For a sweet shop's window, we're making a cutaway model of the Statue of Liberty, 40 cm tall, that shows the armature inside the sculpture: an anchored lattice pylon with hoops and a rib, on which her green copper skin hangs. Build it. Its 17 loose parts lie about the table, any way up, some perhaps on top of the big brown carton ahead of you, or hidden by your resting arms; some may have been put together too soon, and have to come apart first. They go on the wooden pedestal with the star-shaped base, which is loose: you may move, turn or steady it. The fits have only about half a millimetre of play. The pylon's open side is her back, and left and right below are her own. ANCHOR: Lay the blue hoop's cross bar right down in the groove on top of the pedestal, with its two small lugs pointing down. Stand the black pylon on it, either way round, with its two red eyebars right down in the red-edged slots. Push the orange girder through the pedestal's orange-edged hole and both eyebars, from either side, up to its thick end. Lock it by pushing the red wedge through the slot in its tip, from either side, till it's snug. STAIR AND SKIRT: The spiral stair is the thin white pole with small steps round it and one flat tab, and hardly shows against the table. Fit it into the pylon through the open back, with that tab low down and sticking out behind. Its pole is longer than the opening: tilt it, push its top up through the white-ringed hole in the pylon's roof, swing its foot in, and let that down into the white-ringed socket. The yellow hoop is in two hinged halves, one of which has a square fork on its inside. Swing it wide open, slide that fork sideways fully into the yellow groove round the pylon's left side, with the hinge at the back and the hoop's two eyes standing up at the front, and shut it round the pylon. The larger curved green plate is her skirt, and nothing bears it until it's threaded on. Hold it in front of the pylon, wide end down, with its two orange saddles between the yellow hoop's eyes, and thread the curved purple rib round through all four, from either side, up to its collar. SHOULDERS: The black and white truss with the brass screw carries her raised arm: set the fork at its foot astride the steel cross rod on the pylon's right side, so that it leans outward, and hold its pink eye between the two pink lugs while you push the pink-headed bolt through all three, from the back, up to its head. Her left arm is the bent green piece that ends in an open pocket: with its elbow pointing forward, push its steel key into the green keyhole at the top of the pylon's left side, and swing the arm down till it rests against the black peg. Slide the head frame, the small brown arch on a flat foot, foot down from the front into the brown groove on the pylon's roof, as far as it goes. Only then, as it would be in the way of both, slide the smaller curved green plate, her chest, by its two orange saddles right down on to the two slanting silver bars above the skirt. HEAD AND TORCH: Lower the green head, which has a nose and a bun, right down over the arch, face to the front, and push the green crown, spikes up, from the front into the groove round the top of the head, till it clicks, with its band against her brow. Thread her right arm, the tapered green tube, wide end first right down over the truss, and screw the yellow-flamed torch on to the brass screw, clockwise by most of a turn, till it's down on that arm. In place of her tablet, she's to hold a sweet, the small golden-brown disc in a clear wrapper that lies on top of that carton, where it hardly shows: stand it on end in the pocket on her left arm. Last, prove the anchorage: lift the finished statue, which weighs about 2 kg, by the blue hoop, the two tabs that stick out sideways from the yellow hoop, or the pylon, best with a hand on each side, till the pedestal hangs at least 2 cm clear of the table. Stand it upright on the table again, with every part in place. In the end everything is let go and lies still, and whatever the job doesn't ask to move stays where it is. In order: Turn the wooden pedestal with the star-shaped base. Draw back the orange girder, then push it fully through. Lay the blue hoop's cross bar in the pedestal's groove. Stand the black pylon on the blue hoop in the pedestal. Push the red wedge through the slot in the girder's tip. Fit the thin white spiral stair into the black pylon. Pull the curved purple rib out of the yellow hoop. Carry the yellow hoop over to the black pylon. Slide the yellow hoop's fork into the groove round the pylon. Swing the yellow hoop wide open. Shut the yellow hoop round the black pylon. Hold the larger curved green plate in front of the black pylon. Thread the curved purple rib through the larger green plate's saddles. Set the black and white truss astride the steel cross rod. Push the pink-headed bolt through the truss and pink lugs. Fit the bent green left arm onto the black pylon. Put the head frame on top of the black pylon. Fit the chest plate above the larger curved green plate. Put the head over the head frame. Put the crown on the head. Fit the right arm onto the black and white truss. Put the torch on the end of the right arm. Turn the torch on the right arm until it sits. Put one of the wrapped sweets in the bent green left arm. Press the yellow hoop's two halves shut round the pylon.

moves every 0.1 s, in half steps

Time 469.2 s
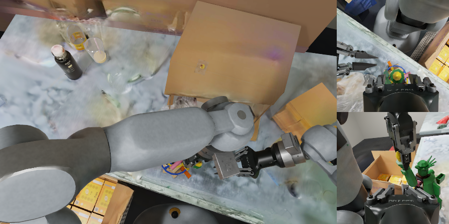C570 R536707275414549485496522597018e654661215 L522702279493599491406490468055e451588260

L498498500505464492500e466502498
L502498498505464492500
L502498496506464494500
L498498500506464494500
L498498500506464494500e470506500
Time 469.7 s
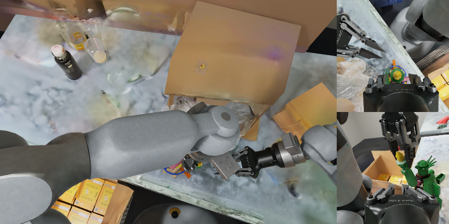C570 R536707275414549485496522597018e654661215 L522702280502600496422499438055e444587258

L498498500506462494500e470504498
L504500494505464492500
L500498498506464494500
L498498498506464494500
L500496500508464493500e505470454
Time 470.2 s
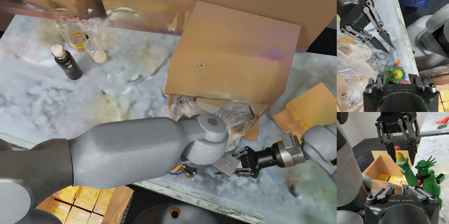C570 R536707275414549485496522597018e654661215 L523702280509600503448507415055e439587256

L500498498506466494500e514462443
L496498502508464495500
L494500502508464495500
L498498498504480498500e517476457
L496498500e514486475
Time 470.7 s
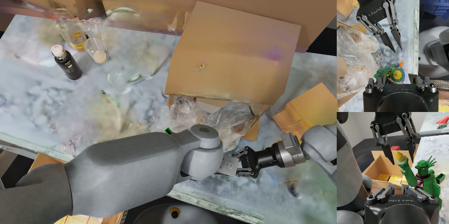C570 R536707275414549485496522597018e654661215 L523702280511599510472513405055e443580245

hold
hold
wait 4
L502500500503510508500
L502502500503518518500
L506500502503512512460e556482472
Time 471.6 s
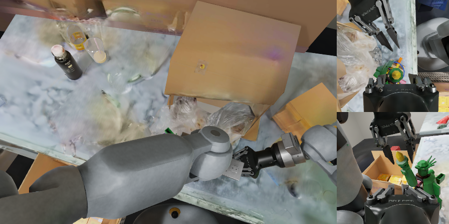C570 R536707275414549485496522597018e654661215 L523702279504599510465511407050e448579244

L508496503502502502460e530486474
L498496506502498500460
L498498502500498500470
L500500502500500500470
L500500502500500500470
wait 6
L498500500494514494490
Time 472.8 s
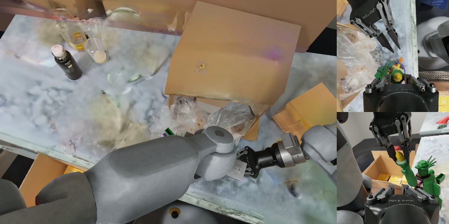C570 R536707275414549485496522597018e654661215 L523702280505599510462511408032e451578241

L498500498485530491490
L498502498486532497490e480512524
L500502500492534503490
L500502500494534504490
L500502498494532506490
